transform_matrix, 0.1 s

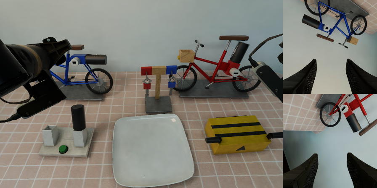R 371 -350 260, 75 -32 -58, 64 60 48, 49. L 368 241 301, 84 20 -50, -36 90 -25, 49. Camera 15 16 541, 70 1 -72, 0 -100 -2
right matrix: -0.197 0.635 0.747 0.371 0.730 0.604 -0.321 -0.350 -0.654 0.482 -0.583 0.260; gripper: 0.049
left matrix: -0.404 -0.356 0.843 0.368 -0.385 0.902 0.196 0.241 -0.830 -0.246 -0.501 0.301; gripper: 0.049

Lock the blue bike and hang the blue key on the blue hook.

right matrix: -0.197 0.636 0.746 0.371 0.730 0.604 -0.322 -0.351 -0.655 0.481 -0.583 0.260
left matrix: -0.393 -0.381 0.837 0.360 -0.401 0.890 0.217 0.260 -0.827 -0.251 -0.502 0.295; gripper: 0.050
